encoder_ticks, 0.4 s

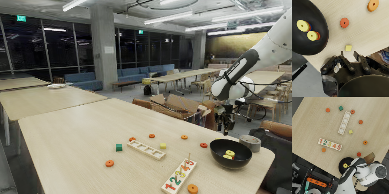R joints -17 14 -15 -124 3 140 87, 478 -307 64, 0 -2 -100, 85 -53 2, 45. Camera 198 563 485, 68 -68 -26, -71 -70 -2
1850,2208,1878,635,2087,3640,3040,45

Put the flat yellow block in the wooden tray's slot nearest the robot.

1851,2237,1882,665,2108,3624,3043,45
